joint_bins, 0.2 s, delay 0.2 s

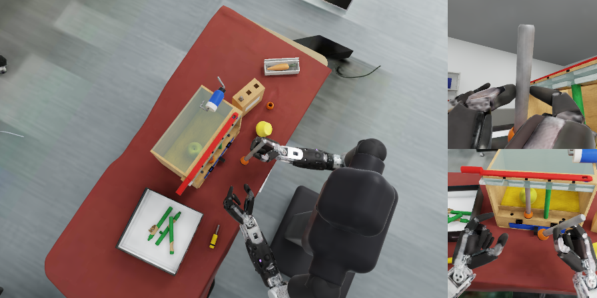R joints -3 -6 15 -99 -14 -21 2, 344 -111 181, 49 66 57, 81 -59 -2, 15, tips 19 19 141, 20 60 144, 4 36 87, -12 31 84, -31 30 83. L joints -16 14 -35 -94 0 -25 23, 338 36 199, 27 -79 56, 73 54 41, 47, tips 13 9 141, 13 80 147, 15 37 84, 30 31 80, 47 27 75. Camera 324 192 1409, 10 -21 -97, -91 -42 0

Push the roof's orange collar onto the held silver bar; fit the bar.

133 136 131 115 153 174 96 0 128 128 128 128 128 128 128 128 128 128 128 128 128 128 128 129 132 134 122 164 124 110 138 128 128 128 128 128 128 128 128 128 128 128 128 128 128 128
